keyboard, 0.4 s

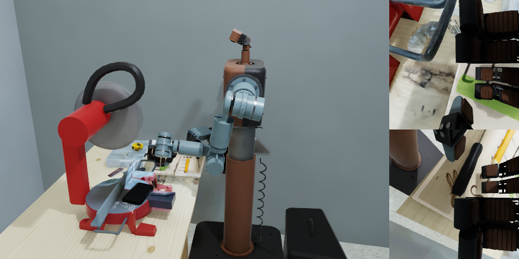R 15 812 1845, 0 100 -6, 100 0 5, 47, tips -74 -71 110, -82 -128 117, -59 -139 115, -14 -81 62, 6 -92 53. L -160 813 1686, 2 87 -50, -55 43 72, 21, tips -72 82 101, -70 109 105, -48 123 106, -12 83 62, 8 92 53. Camera 850, 0 34 94, 100 0 0

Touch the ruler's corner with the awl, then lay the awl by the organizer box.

R> f1 x1 L> w2 index 1 -2 -1
